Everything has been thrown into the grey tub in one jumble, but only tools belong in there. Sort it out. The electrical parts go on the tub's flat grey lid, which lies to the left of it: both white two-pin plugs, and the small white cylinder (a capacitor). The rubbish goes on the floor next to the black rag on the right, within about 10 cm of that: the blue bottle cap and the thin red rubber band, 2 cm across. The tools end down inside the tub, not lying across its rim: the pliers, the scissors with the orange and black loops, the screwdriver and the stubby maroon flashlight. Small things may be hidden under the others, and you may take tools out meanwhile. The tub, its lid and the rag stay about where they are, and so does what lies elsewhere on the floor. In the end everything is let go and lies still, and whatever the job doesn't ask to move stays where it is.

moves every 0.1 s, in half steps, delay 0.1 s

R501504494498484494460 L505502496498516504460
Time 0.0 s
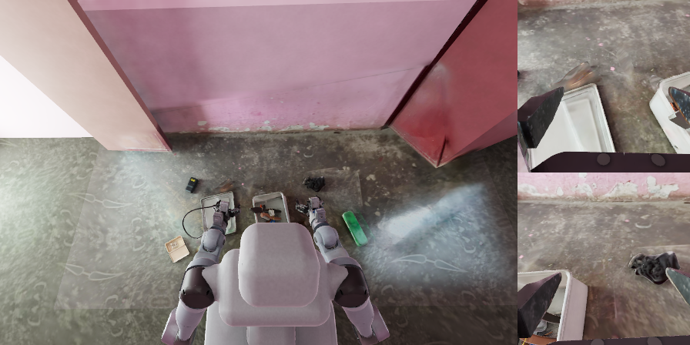C565 R556827366485555582598501517102e598774220 L455833362514559580599498484101e422775215

R500508490496470491460 L508504491497530510460
R509514486494458485469 L506506491495542514469
R508514484494450482488 L513508488494550515489
R512514486494448482500e613432568 L507506490496554518500
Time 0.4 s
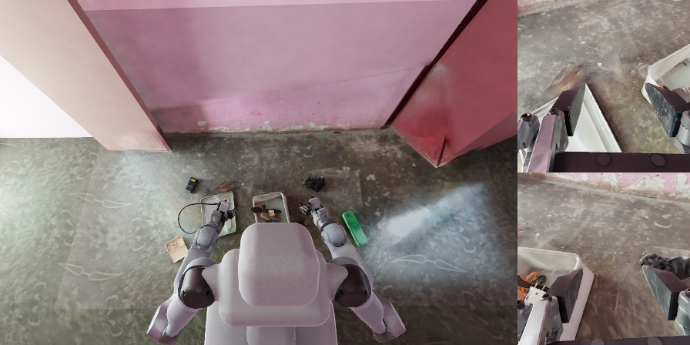C565 R555830362467560572589494546061e612767226 L458834359532563571590505456060e408769222

R509516486494446482500e602432576 L512508486495554516500e397446576
R510518483493446480500 L509510486493554518500e410448584
R510518483493446480500 L510508487493554518500
R509516486494446482500 L510508490495554516500
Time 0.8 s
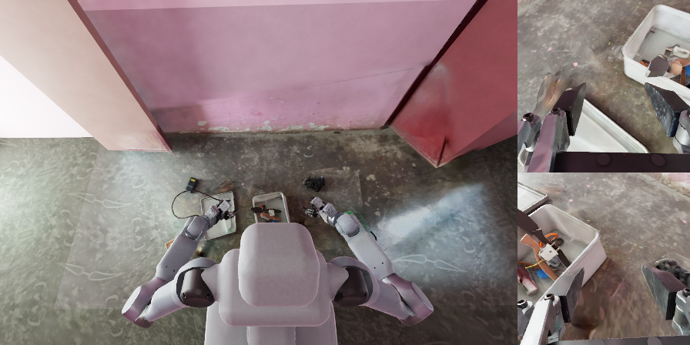C565 R556833358449569551562488578061e629755241 L461835356549571551564511424060e390760237

R510516487494448482500 L510508490495554516500
R510514487494450482500 L507508490495550516500
R510512490494452485500 L507506492496548515500
R508510494495458486500 L506506495495542514500
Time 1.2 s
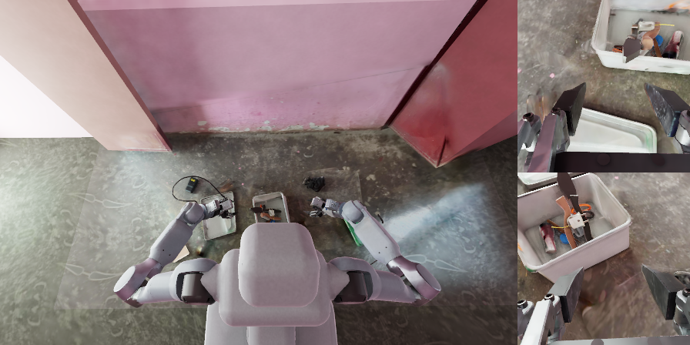C565 R557836353443578526526487596061e634750255 L464837352556578527528513405060e384755253

R509510496496464488500 L505504496497534512500
R505508496498472491500 L506502498499528508500
R502506499498478494500 L508504497498522507500
R499502498498488497500 L503502500498512504500
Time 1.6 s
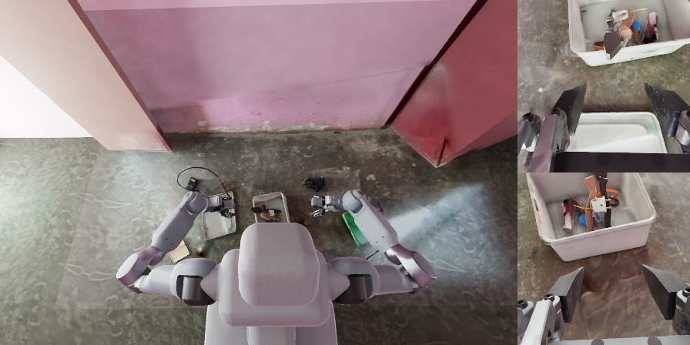C565 R558838352444582511502488599061e634751263 L465837351554583513505512401060e384755262

R498500504
hold
hold
hold
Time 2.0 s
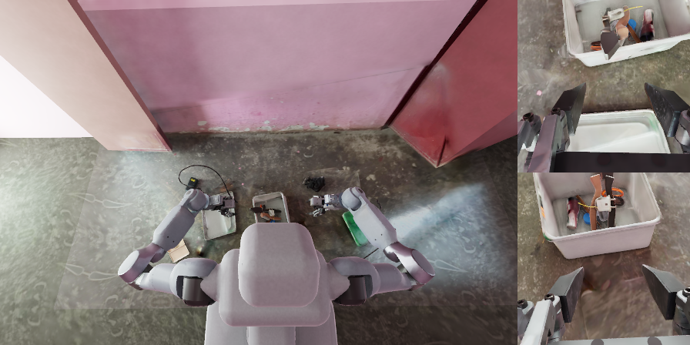C565 R558838352444582511502488599061e633751265 L465837351554583512504512401060e385756265

hold
R519510498496500501507 L514510499502512509482
R536518498491498502507 L530518500506524518482
R541518502490498500505 L551520502508536524488
R535516504493498500500 L558524501507542530500
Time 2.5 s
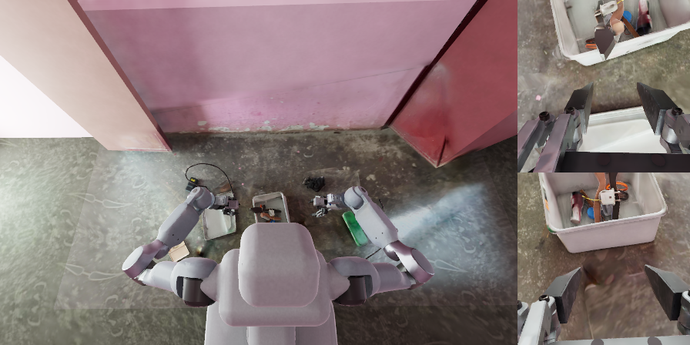C565 R564841352444583505500494600067e633751266 L471842351542591506482514403043e390759274

R520508503 L565522504508544531500
R506502501 L562524504508546531500
R497498500 L561526502508546531500
L560528503508546531500
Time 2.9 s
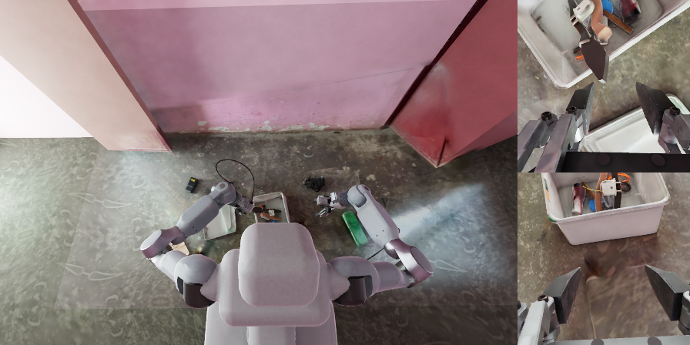C565 R566842352444583504500495600067e633752267 L482847352523597501452513413043e400763289

L560528500507546532500e567492597
L558530501507544532500e572484601
L551530505511546534500
L551532502509546536500
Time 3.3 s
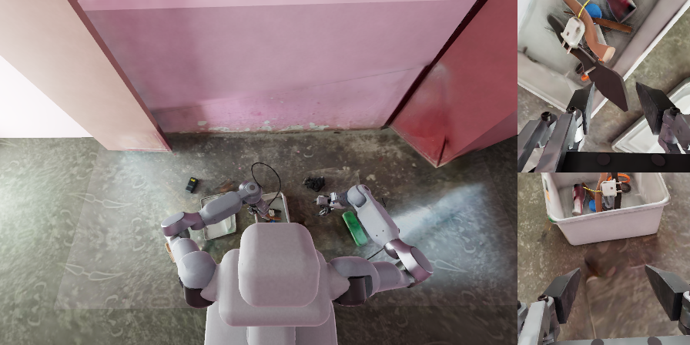C565 R566841352444583504500495600067e633752267 L496854352497600505421500438043e419762309

L554532499508546534500e604482577
L554530505508544534500e609472573
L544528509508542534500
L543528508508540531500
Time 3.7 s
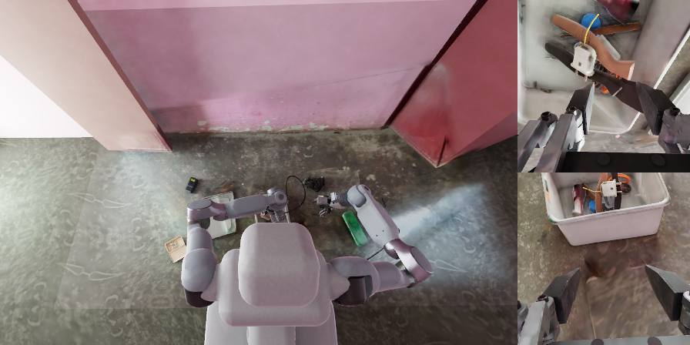C565 R566841352444583504500495600067e633752267 L508859353476596515408483466043e441760321

L535526504507534527500e597482527
L531522502505530524500e589478523
L521516512507524520500
L516514508505518516500
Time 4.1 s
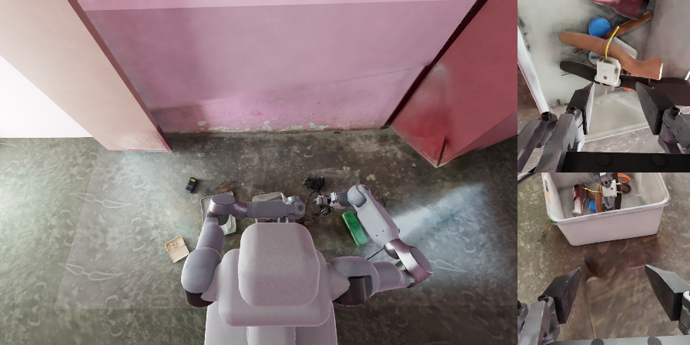C565 R566841352444583504500495600067e633752267 L514862354467591525406470483043e455759323

L506512495500508507500
L505510486
L503502498
hold
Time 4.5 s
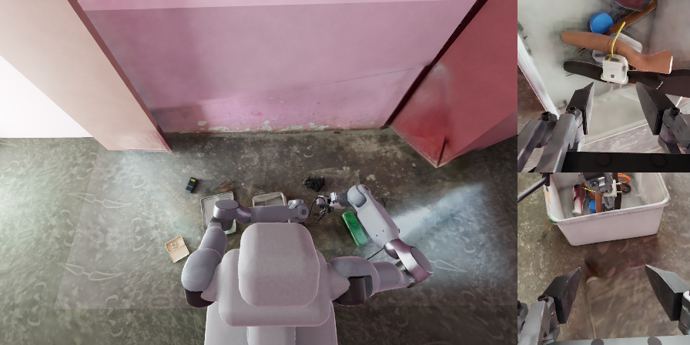C565 R566841352444583504500495600067e633752267 L515864353466590527406468487043e458764320

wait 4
L492514503500500500500
L485528506
L479536508
L479538508
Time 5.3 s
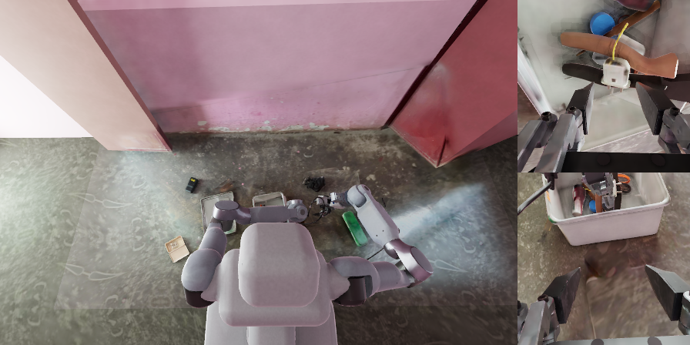C565 R566841352444583504500495600067e633752267 L513868355466590527406469487043e457764319

L485530506e503502498
L488522504e503502498
L497510502
L500504500
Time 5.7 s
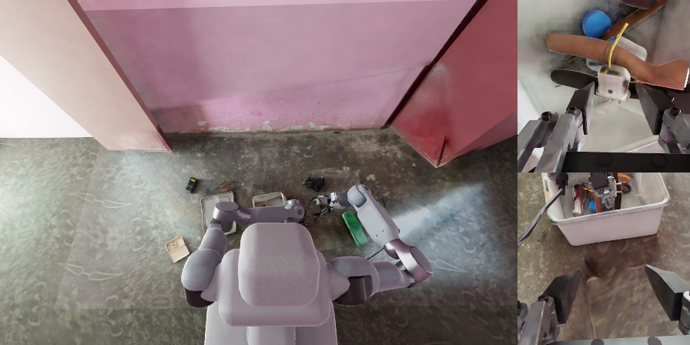C565 R566841352444583504500495600067e633752267 L510873356466590527406468487043e457765318

L504502499
hold
hold
hold
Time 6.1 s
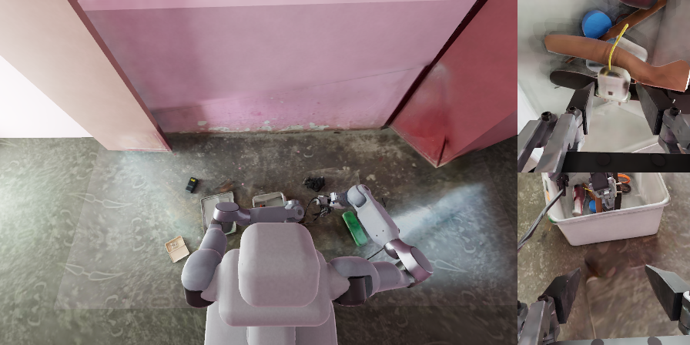C565 R566841352444583504500495600067e633752267 L511873356466590527406468487043e458766318

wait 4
L500500500500500500460
L500500500500500500460
L500500500500500500469
L497500500500500500471
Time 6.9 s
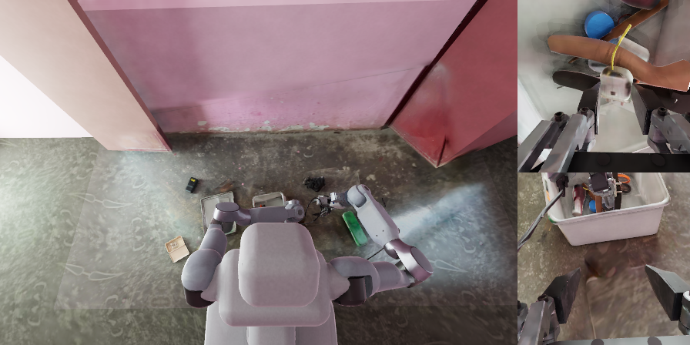C565 R566841352444583504500495600067e633752267 L511873355466590527406468487030e457765318

L497500500500500500471
L498500501500500500471
L503488498
L508478494502500496490
L517462490503500490490
L519450488503500490490
R471510501499502496500 L511426484505500486490e448462531
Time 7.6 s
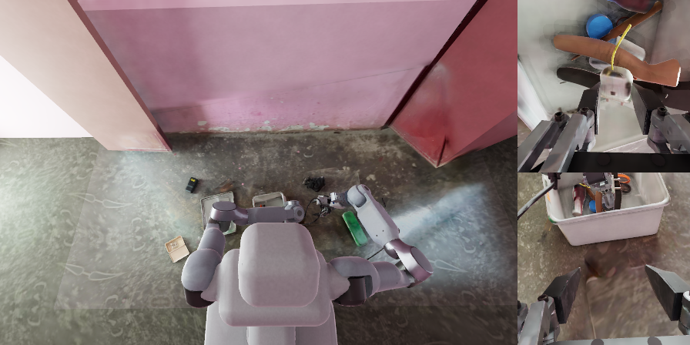C565 R566841352444583504500495600067e632753268 L513867354470591528405472486030e451763320

R442518503497502492500 L496410478506500481490e423448537
R405524503496498491500 L441426491509504478490
R395530506498498487500 L402454496508504477490
R384530504498498487500 L374480499507502480490
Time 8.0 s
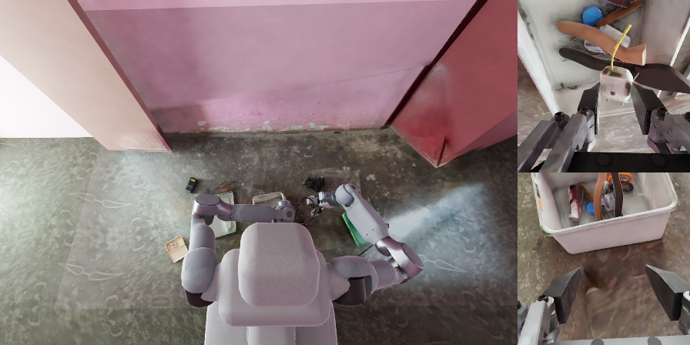C565 R551847353451587503501497600067e625759273 L501854352483593533402488485030e430754321

R384530504498500487500 L381488501508502477490e345438458
R383530507496500488500 L376496500506500478490e351432441
R385532506495500486500 L371494504507500480490
R396532505496500485500 L372496503507500480490
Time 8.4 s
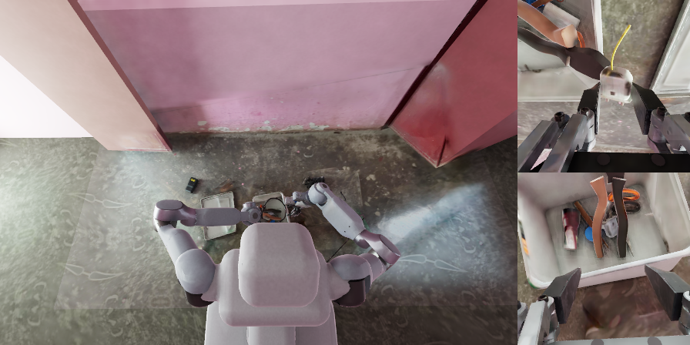C565 R527854354461592501501500600067e612769284 L476852354500592539401506485030e398742309

R402530503498500487500 L372498503506500481490
R418526504496500488500 L370500502505500479490
R428524504496500491500 L368502503506500478490
R446520505497500492500e435524516 L365514513506498481490
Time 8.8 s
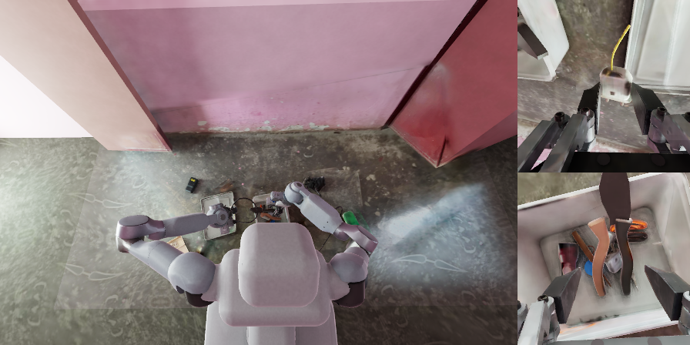C565 R509859355469595498501502600067e597775293 L451851356516589543404524488029e379730291

R457518502497500492500e442522509 L366524517507496482490
R474510499 L395558536504496489490e494510475
R496504501 L420590547502498496490e519548516
R506502501 L472594556
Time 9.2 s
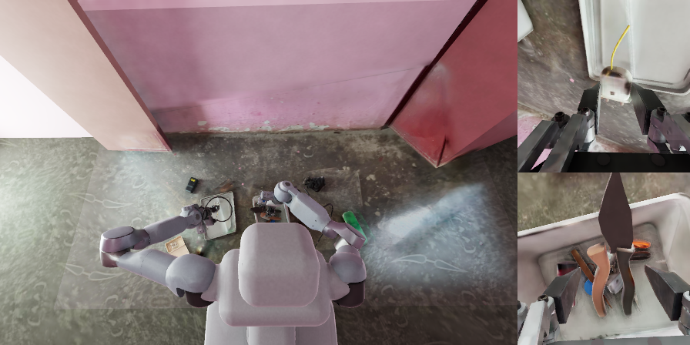C565 R503861355471596497501503600067e589778295 L432862363526585546407535488029e376729283

R504502502 L488594551
R504502502e492510486 L509578543
Re491512484 L506564538
R495500496 L499548528
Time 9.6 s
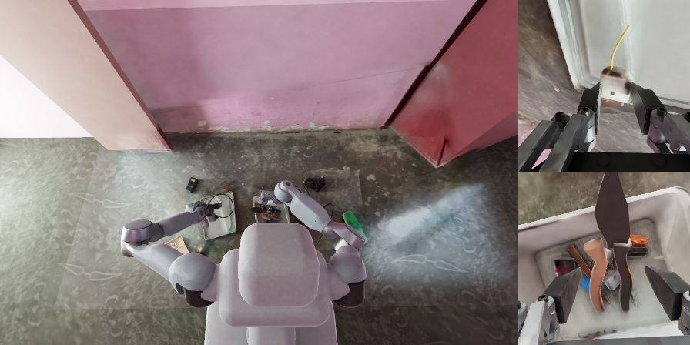C565 R504861355472596497501503600067e588778294 L433878372525585547407534488029e384740292

L501536522
L498518511
L498504504
hold
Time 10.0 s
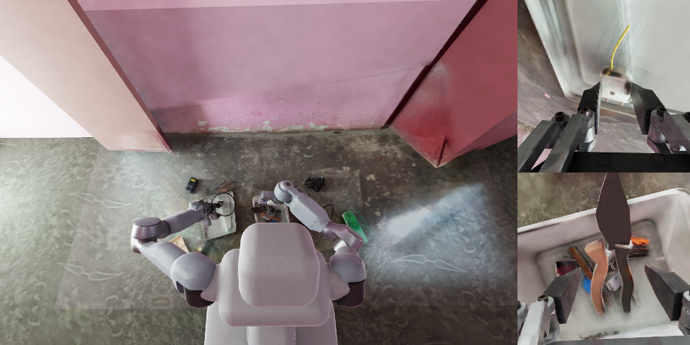C565 R504861355472596497501503600067e587779293 L434883374524585547407534488029e388745295

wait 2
R496518498 L498498501500500500516
R492534496 L498498501500500500516
R491544494 L496482491492490496514
R489546496 L493464480484482492500
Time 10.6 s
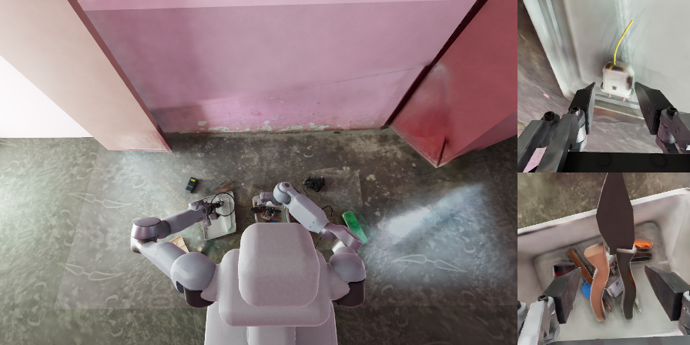C565 R502866355472596497501503600067e585780293 L433882372524586545407534483044e386743294

R492536496 L511440474477474489500
R495528496e479512485 L532428469472468486500
R500516500e484510485 L556418468471466481500
R498504497 L559418466470462483500
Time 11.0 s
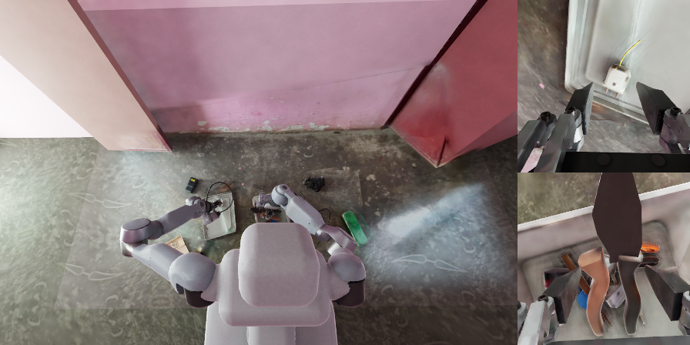C565 R501872354472596497501503600067e581782291 L437868364522593529421535450044e381736290

L564418465468462484500
L567420466468464484500
L560424470471466484500
L556430471474466485500
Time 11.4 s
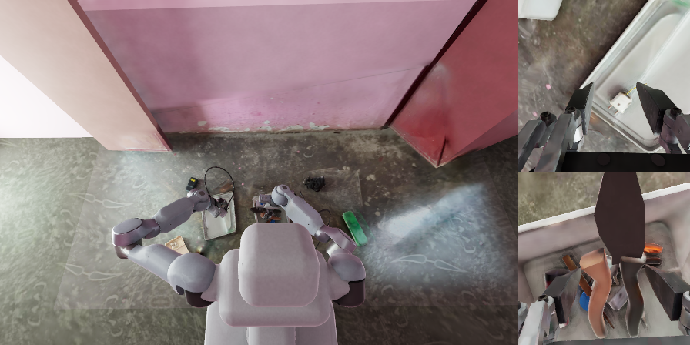C565 R501872354472596497501503600067e580783290 L448854356527595514440528425044e379732289

L547440475476470488500e496498491
Re494506489 L541448477479476488500
Re493506488 L531458482483480490500
R498500497 L521468485485484494500
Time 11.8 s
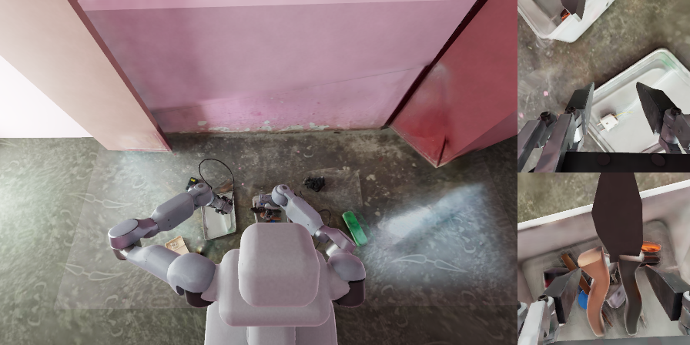C565 R501872355472596497501503600067e580783290 L456844351533594504459518411044e378731288

L512482493495492496500
L504494502
hold
hold
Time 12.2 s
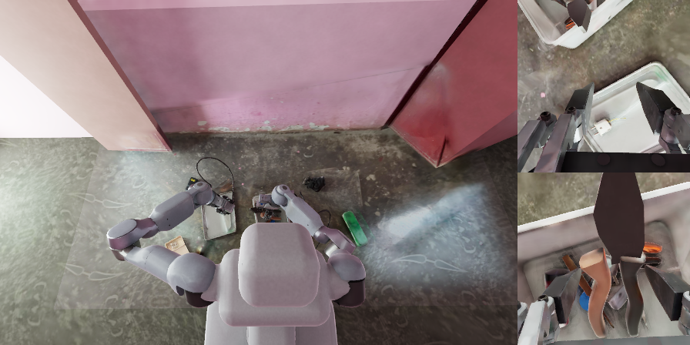C565 R501872355472596497501503600067e579783289 L457841351534594504462517409044e378731287

hold
R500502500500500500460 L500500500500500500505
R500502500500500500460 L502500499500500500505
R500500500500500500460
R500500500500500500460
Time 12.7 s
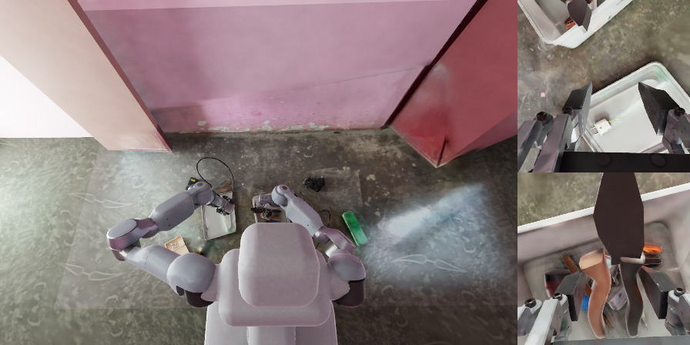C565 R501872355472596497501503600053e579783289 L457841351534594504462517409049e378731287

R500500500500500500460
R502502499500500500460
R502490499502494499490
R502478499503490498490
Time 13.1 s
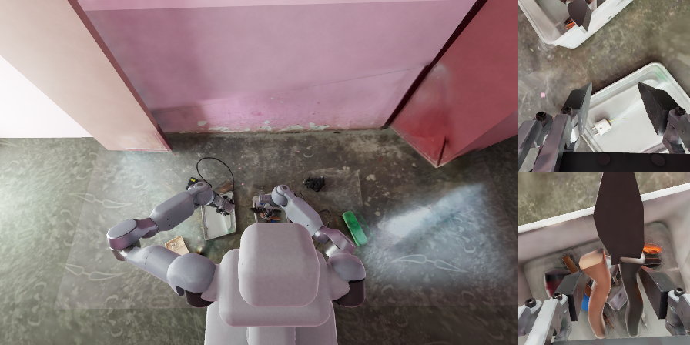C565 R501871354472596497500503600053e580783290 L457841351534594504462517409049e378731287

R498456504506482495490
R499442508510476493490
R497416510513464490490
R500398507513456488490
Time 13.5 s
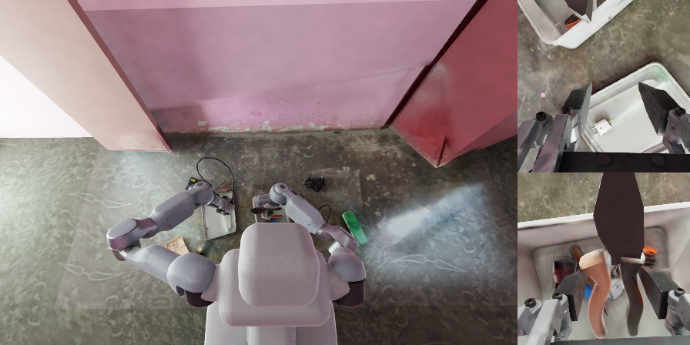C565 R502861353478598496482500598053e584779295 L457841351534594504462517409049e378732288

R514382509518448487490 L527510503496492505500
R533378508519444486490 L554522505494484509500
R572404504520444483490e584414560 L587530503493478508500
R596428501520444483490e602406544 L597538503491474512500
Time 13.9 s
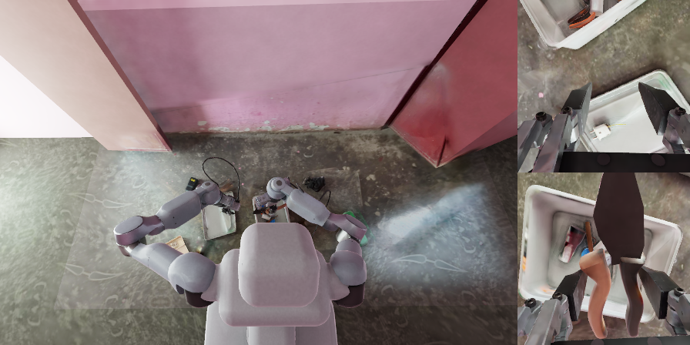C565 R509839353489599501446493584053e595768304 L467845352528596505473513405049e385738295

R622462499518442481490 L605540504490472513500
R620480493515442484490 L604540505491470514500
R624494490515446484490e601418478 L592540509490478507500
R571496495510470490490e562432496 L552522506494490499500e547544513
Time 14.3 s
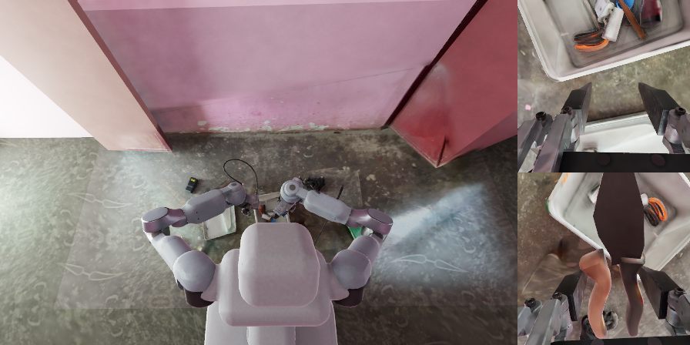C565 R537835352500599511415494552053e613753306 L490853353520598502491504401049e399750305

R520494497505492496490 L504510509e512520493
R491494502 L496504501
hold
R502498503
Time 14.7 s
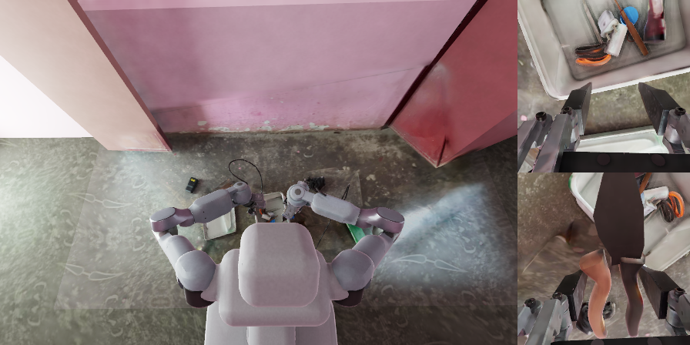C565 R537834351500599513414494550053e618748306 L490854354520598502492504400049e402753306

R502498503
hold
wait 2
Le498476521
Le497452540
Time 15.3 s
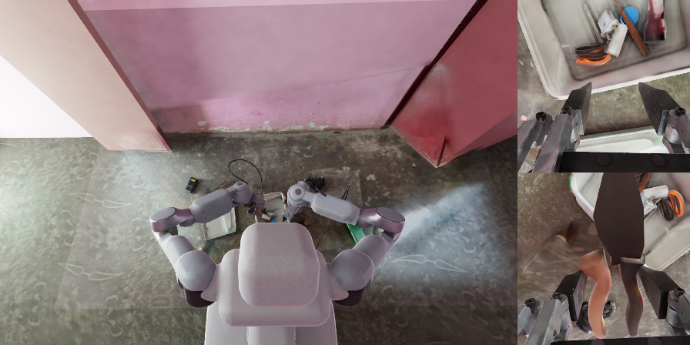C565 R538834352500599513414494550053e618748305 L491854353521598501493503400049e402750308

L492500506e500442547
L491500504e503440545
L492500503e508440544
L495500504e513442545
